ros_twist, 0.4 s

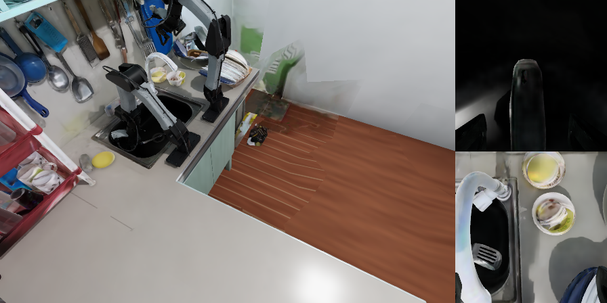R 269 -202 453, 44 -1 -90, -1 -100 0, 98. L 344 207 25, 21 40 -89, 87 -50 -2, 60. Camera -467 617 962, 27 -53 -80, -89 -46 0

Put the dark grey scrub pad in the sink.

right_twist: {linear: {x: 0.000, y: 0.000, z: 0.000}, angular: {x: 0.00, y: 0.00, z: 0.00}}
right_gripper: {position: 0.098}
left_twist: {linear: {x: -0.012, y: -0.023, z: 0.179}, angular: {x: 0.05, y: 0.12, z: -0.37}}
left_gripper: {position: 0.060}
